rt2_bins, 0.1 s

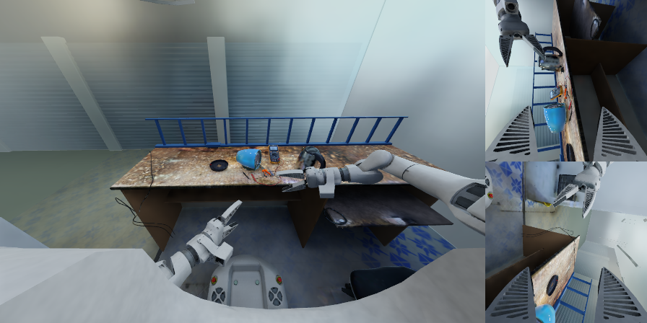R 279 -162 214, 22 91 -34, -14 38 92, 119. L 172 51 120, 80 -56 -22, -17 15 -97, 119. Base. Camera -219 26 656, 84 0 -54, 0 -100 0

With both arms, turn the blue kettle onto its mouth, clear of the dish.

0 128 128 128 128 128 128 2 128 128 128 128 128 128 2 131 126 129
